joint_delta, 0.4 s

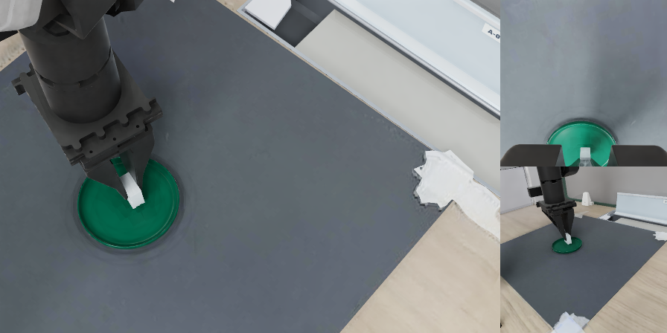R joints 12 97 60 -53 0 -64, 269 17 31, 1 1 -100, 97 -24 1, 9. Camera 116 -268 661, 33 31 -89, 68 -73 0

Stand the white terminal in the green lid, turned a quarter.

R502515493509501512491
